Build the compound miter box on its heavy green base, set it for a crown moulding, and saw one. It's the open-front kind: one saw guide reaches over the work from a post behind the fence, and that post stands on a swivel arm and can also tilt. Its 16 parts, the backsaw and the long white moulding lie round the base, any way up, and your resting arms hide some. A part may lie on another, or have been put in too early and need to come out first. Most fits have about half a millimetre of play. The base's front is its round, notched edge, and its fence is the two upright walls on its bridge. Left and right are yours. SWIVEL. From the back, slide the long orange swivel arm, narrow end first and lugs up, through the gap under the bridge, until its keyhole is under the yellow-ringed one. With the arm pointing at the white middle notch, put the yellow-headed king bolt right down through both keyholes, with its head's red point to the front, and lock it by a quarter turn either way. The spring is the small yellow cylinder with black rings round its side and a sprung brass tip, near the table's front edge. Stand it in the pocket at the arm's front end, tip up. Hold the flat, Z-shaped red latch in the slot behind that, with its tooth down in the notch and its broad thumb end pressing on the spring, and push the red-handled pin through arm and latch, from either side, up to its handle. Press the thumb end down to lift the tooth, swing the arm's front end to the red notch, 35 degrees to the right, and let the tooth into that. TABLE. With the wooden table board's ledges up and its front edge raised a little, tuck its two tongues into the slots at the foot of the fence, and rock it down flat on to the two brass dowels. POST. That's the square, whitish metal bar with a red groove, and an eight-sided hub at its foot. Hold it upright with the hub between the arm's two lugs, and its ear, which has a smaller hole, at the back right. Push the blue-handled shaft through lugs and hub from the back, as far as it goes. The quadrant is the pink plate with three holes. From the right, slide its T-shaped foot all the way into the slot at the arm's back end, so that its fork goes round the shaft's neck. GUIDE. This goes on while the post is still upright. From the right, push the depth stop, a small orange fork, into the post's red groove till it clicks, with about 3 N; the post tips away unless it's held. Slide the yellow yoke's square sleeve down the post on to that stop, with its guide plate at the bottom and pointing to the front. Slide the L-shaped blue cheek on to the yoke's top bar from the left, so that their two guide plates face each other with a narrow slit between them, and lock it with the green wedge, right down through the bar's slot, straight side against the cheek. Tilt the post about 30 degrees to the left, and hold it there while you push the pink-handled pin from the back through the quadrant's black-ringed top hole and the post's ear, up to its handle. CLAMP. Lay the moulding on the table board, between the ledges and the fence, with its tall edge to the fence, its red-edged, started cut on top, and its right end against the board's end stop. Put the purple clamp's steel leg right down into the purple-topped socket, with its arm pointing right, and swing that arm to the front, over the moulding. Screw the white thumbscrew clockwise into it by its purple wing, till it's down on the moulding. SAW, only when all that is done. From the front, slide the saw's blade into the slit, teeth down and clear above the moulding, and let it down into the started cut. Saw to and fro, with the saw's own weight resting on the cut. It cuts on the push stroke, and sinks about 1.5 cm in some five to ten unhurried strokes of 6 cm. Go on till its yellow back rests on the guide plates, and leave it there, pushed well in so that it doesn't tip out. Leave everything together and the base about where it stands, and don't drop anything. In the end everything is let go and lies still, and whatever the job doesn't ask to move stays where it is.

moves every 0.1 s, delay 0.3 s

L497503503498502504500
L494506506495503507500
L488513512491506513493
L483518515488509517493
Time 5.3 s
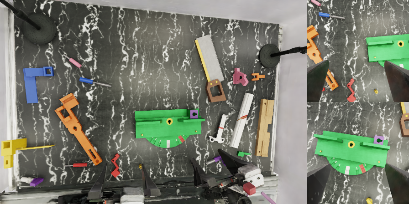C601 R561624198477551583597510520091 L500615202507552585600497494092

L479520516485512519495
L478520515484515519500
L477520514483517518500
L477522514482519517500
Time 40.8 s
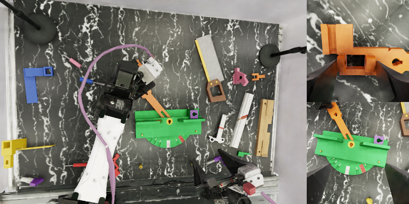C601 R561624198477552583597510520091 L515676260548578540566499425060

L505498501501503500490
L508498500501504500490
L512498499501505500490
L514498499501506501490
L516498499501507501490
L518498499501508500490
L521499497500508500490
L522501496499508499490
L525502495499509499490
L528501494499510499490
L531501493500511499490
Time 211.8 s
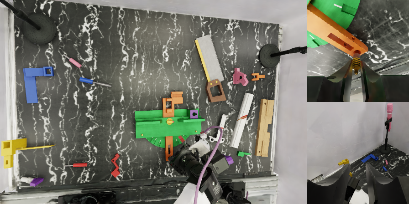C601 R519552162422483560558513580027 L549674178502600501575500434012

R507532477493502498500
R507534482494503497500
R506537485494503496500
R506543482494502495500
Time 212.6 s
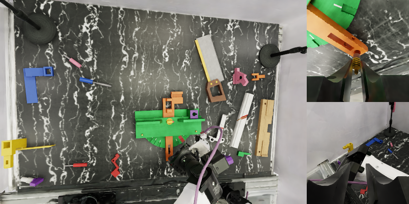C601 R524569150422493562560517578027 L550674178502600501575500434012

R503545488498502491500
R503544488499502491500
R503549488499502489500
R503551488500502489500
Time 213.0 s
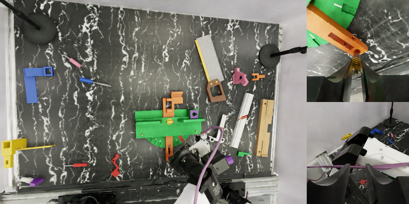C601 R524578146422499563562516577027 L550674178502600502575499434012

R504548490500502489500
R505553489500502488500
R505552490501502488500
R506557489501502487500
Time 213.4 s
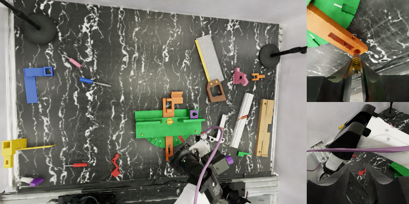C601 R524590142422507562563510577027 L550674178502600502575499434012

R506561489502502485500
R507561490502502484500
R507563491503502484500
R507553494503502486500
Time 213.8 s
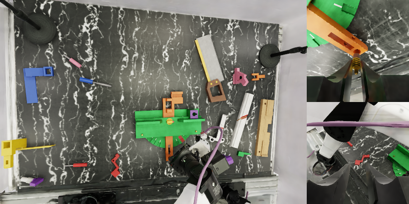C601 R525602139423514562563504577027 L550674178502600502575499434012

R509553495503502486500
R511552496503503486500
R512558496504503485500
R512552497504503486500
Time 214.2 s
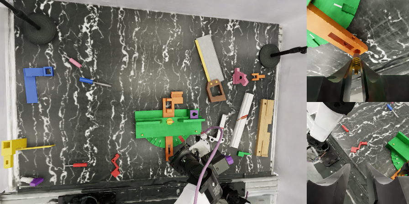C601 R526615137425523562563496578027 L550674178502600502575499434012

R514552499505503485500
R516550500505503486500
R519556500505502484500
R518549500505502486500
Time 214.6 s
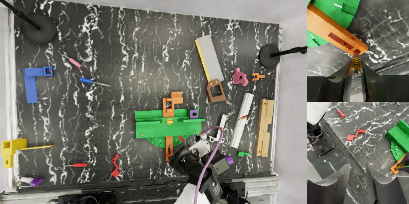C601 R527628135428531562562488577027 L550674178502600502575499434012

R520549502505503485500
R521548502505503485500
R524553503505503483500
R523548503505502485500
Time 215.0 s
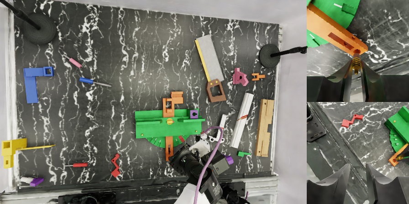C601 R530639135433538563561479577027 L550674178502600502575499434012

R523543504505502486500
R522537503504502488500
R521534503503502488500
R522533503503501488500
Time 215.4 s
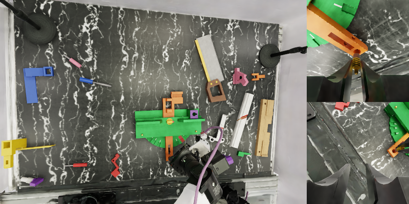C601 R534651135439545565559471575027 L550674178502600502575499434012

R520528503503501489500
R519526503503501490500
R518523502503501491500
R518523502503500491500
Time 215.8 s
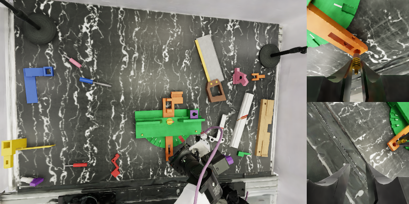C601 R537657136443548566558466574027 L550674178502600502575499434012

R519522503503500491500
R518522503503500491500
R518521503504500491500
R517519503504500492500
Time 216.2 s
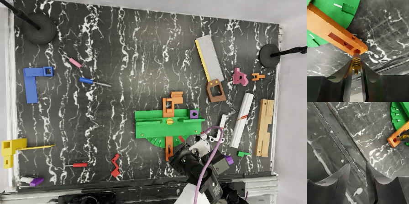C601 R539660136445550567557464574027 L550674178502600502575499434012

R516516503503500493500
R515513502503500494500
R513512502503500495500
R513511502503500495500
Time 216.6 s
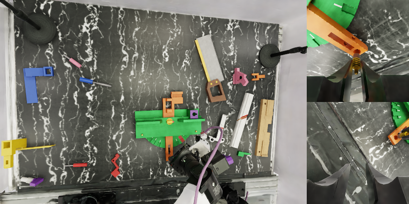C601 R540662136447552567556462574027 L550674178502600502575499434012

R513511502503500495500
R512510502503500495500
R508506502503501497500
R504502502
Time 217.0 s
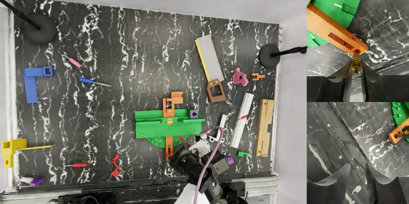C601 R541664136447552567555461574027 L550674178502600501575500434012

R501499502
R500497502
R499497502
R499497502
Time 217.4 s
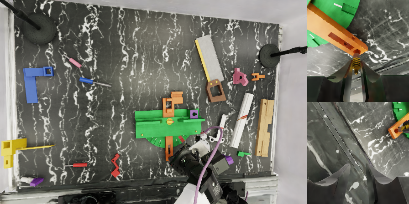C601 R543666136449554568554458573027 L549674178502600501575500434012

R499497502
R499498501
hold
hold
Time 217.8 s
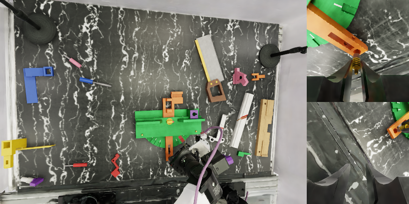C601 R543665136450553568554458573027 L550674178502600501575500434012

hold
hold
L500502500
L500505499
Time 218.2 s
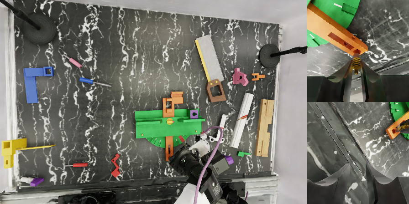C601 R543665137450552569555457572027 L549674178502600501575500434012

L500505500
L501503500
L503501501
L503501502
L503501502
L503501501
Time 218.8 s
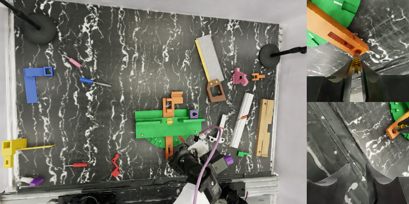C601 R543665137450552569555457572027 L549675178501600501575500434012

L503501501
L502501501
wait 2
L501502500
L500502499
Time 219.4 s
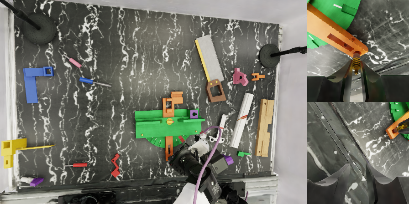C601 R543665137450552569555457572027 L549675178502600501575500434012

L500503499
L499503499
L499503499
L499503500
L500502501
L501502501
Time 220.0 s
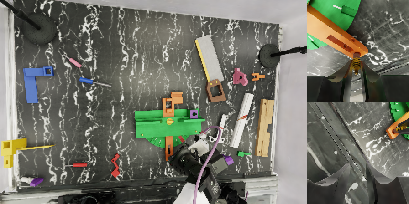C601 R543665137450552569555458572027 L549675178502600502575499434012

L501502501
L501503500
L500503500
L500503500
L500503500
L500503500
L500503500
L500503500
L499503500
L499503499
L499502500
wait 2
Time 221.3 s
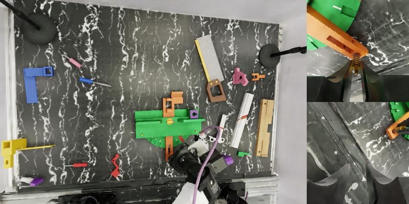C601 R543665137449552569555458572027 L549676178502600501575499434012

hold
L501503501500501501490
L501504501500502500490
L501506501
L500507501501503500490
L499506500
L499505500
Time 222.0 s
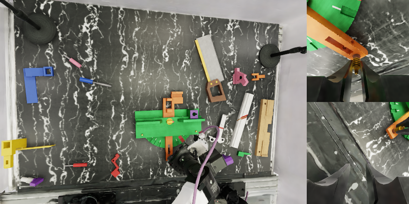C601 R543665137449552569555458572027 L549677178502600501575499434012

L500502501
hold
hold
hold
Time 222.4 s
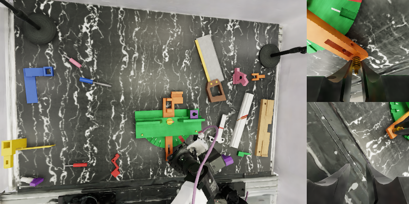C601 R543665137449552569555458572027 L549678178502600501575499434012

hold
hold
hold
hold
hold
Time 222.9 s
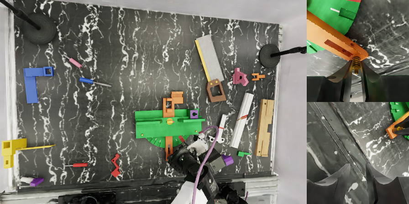C601 R543665137449552569555458572027 L549678178502600501574499432012

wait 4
L500499500
L500499500500500500519
L500499500500500499519
L500499501500500499517
hold
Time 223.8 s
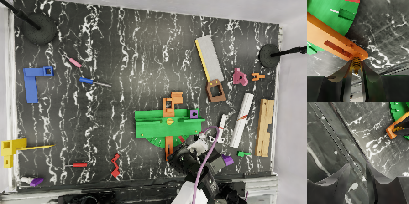C601 R543665137449552569555458572027 L549678178502600502573500432012

L500499498
L500499498
L500499498
L500489498
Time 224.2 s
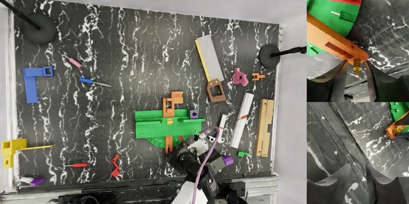C601 R543665137449552569555458572027 L549678178502600503573501432030

L501480498
L500472498
L501464499
L502468500
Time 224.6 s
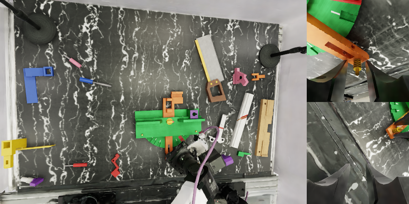C601 R543665137449552569555458572027 L549679178501600502573501432030

L500474499
L499481498
L499483498
L501483498
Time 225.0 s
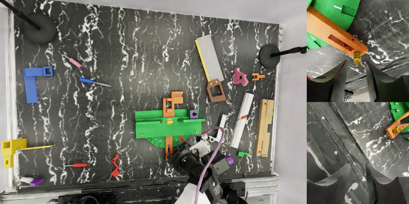C601 R543665137449552569555458572027 L549674178501600502573501432030

L502484499
L503485499
L503487500
L502492500
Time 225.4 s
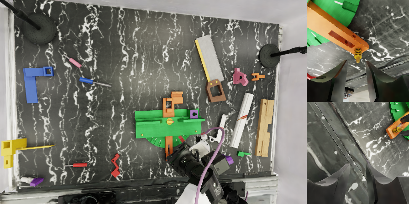C601 R543665137449552569555458572027 L548673178500600502573501431030

hold
L499503499
L500504499
L500504500
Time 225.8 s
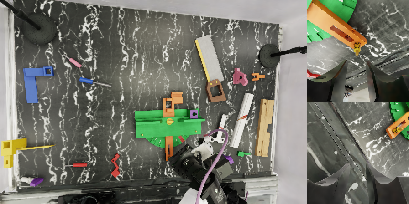C601 R543665137449552569555458572027 L549669178503600503573500431030

L500504500
L499504500
L500504500
L500503500
L500503500
L499503500
L493491501499497501500
L487479503498494501500
L473476504496487501509
L461475506495481500509
L461477506496481499507
L456485501496479500500
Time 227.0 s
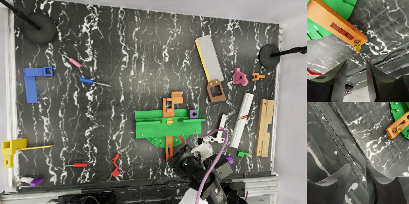C601 R543665137449552569555458572027 L547668178501600500574500433032

L457493497495478500500
L464499495495481500500
L465500497496478499500
L466500498498476497500
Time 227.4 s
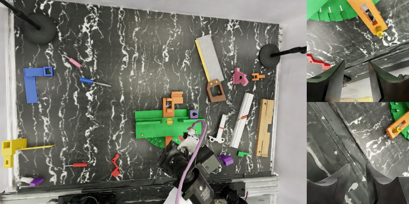C601 R543665137449552569555458572027 L534662181501600497586497448038

L474501497499481497500
L471501496499478497500
L472501497500477496500
L465504494499472497500
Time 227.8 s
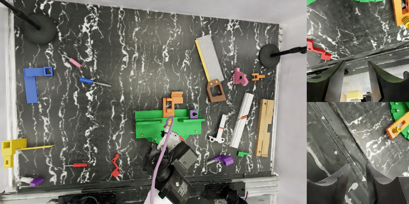C601 R543665137449552569555458572027 L521664180501600492594496467038

L462503494499470497500
L466501494501469496500
L470501493501470496500
L472501493501470497500
